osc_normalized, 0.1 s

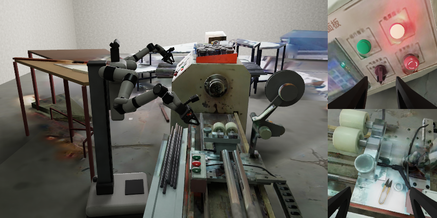R 470 -610 323, 77 -1 -64, -1 -100 1, 75. L 503 531 417, 68 -17 -71, -51 -80 -30, 35. Base. Camera 141 -2022 915, 10 93 -34, 99 -11 0

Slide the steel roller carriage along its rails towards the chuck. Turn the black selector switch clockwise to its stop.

[0.029, 0.045, -0.089, 0.017, 0.015, 0.002, -0.68, -0.006, 0.029, -0.093, -0.019, 0.012, 0.012, 0.20, 0.000, 0.000, 0.000]
